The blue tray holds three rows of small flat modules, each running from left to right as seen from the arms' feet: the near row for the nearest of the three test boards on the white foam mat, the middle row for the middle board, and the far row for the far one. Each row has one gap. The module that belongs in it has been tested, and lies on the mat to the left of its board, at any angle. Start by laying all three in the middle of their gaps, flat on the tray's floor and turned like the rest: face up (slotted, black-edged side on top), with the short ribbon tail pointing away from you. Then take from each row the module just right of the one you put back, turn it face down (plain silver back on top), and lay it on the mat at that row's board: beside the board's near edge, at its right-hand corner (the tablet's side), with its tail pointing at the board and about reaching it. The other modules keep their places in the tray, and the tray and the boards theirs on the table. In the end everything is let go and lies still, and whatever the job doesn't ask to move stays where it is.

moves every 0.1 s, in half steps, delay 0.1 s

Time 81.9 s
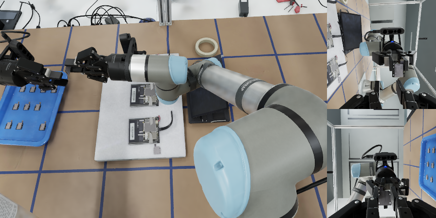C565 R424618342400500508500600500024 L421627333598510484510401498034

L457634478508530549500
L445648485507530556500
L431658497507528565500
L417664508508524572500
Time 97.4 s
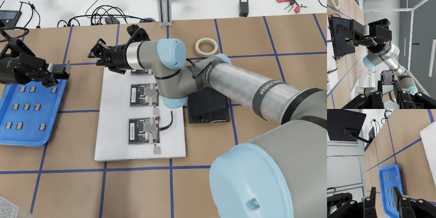C565 R432636363413539530537592487034 L425619335600500492500400499024

R490400418512470556500
R500420411512470548500
R506438411512470539500
R510454415510472532500
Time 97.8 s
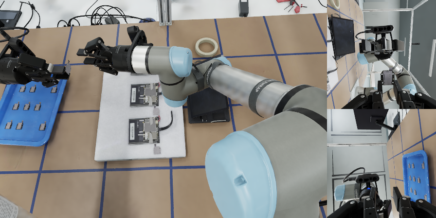C565 R430622352403512520512599495034 L425619335600500492500400499024

R513468423509476525500
R513478438507480518500
R511488455504486513500
R508492472504490507500
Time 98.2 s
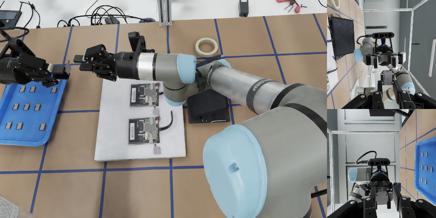C565 R431618343401502510502600499034 L425619335600500492500400499024

R505496486501494504500
R504498493
hold
hold
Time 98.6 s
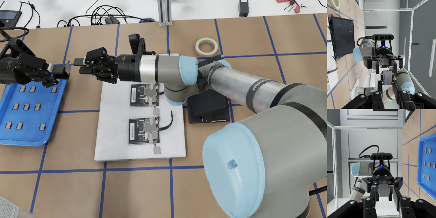C565 R431618341400500508500600500034 L425619335600500492500400499024

hold
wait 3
R485500505
R458500506
R444500507
